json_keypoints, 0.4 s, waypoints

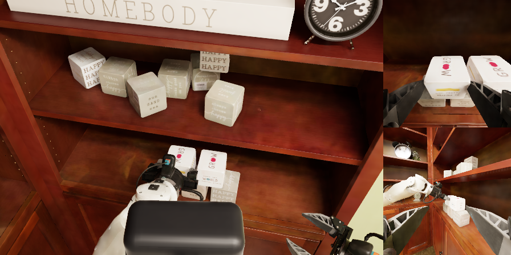R 279 -237 190, 58 81 9, 81 -58 0, 85. L 502 45 127, 86 -16 -49, -19 -98 0, 80. Camera -112 -11 889, 72 2 -70, 3 -100 0
{"right": {"points": [208.8, -334.1, 179.5, 235.9, -206.3, 189.9, 321.4, -267.9, 190.0]}, "left": {"points": [398.8, 64.8, 185.1, 492.4, -4.1, 126.8, 511.1, 94.4, 126.5]}}

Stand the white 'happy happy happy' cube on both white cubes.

{"right": {"points": [208.7, -333.9, 179.4, 235.8, -206.1, 189.8, 321.3, -267.7, 190.1]}, "left": {"points": [345.2, 67.7, 226.6, 441.4, -1.4, 173.2, 459.8, 96.6, 172.5]}}
